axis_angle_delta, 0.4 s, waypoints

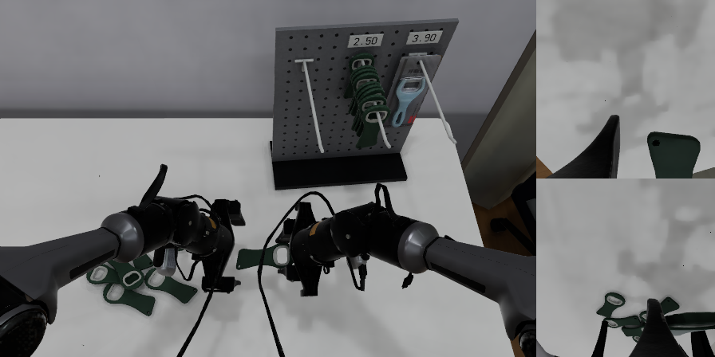R 295 -16 147, 20 41 -89, -97 -4 -24, 45. L 312 73 123, 18 -34 -92, 97 -6 21, 98. Camera 7 23 844, 53 -1 -84, -1 -100 1

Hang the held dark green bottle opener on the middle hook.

right position: 1.4 -6.8 7.1; rotation: -0.42 -0.46 0.78 46.6; gripper: 3.2
left position: 6.1 11.2 0.4; rotation: 0.75 0.24 -0.62 22.2; gripper: 10.0
